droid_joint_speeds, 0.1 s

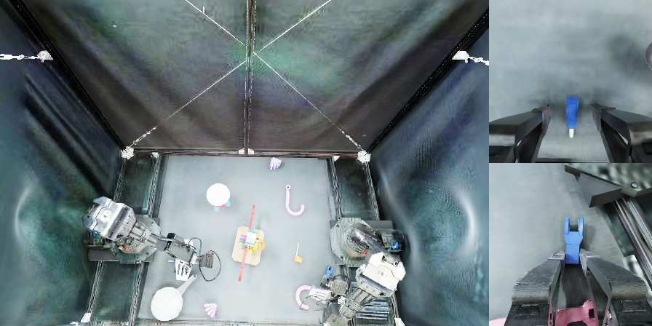R joints 60 26 30 169 -85 -5, -144 -345 13, 76 -21 -61, -28 -96 -2, 13. L joints -20 4 44 -4 55 -16, -88 271 13, 1 27 -96, -100 3 0, 41. Camera -219 16 1240, 44 -1 -90, 1 -100 1

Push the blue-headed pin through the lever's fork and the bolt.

[0.00, 0.00, 0.00, 0.00, 0.00, 0.00, 1.00, 0.01, 0.00, -0.02, 0.00, 0.03, 0.02, 1.00]
